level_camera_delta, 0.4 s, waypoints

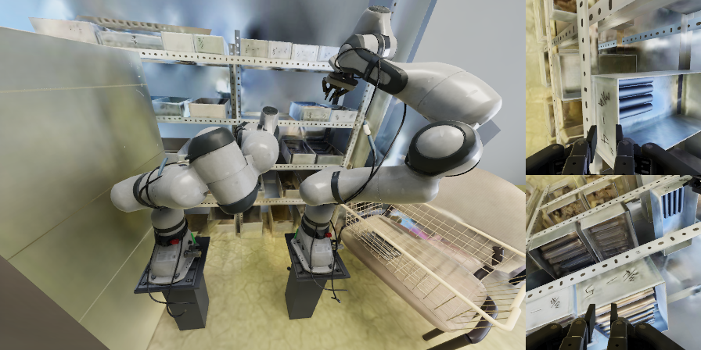R 335 69 933, -6 79 62, -95 -24 21, 21. L 24 408 971, -5 83 56, -7 -56 82, 24. Camera 516, 2 50 87, 100 -5 0

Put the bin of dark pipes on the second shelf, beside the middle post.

R501500500500500500499 L499545532501500501541
